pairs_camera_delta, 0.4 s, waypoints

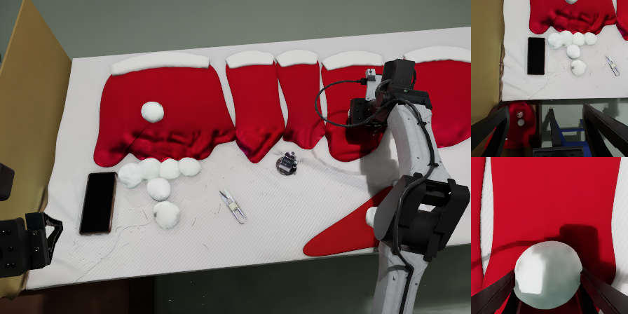R 350 -117 845, 3 -4 100, 100 5 -2, 54. L -298 105 429, -3 -4 100, 99 -11 2, 80. Camera 748, -1 -45 -89

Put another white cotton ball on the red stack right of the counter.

R: position x=+0 y=+0 z=+0 grip=+24 | L: position x=+0 y=+0 z=+0 rotation rx=-0.1 ry=+0.0 rz=+0.0 grip=-1
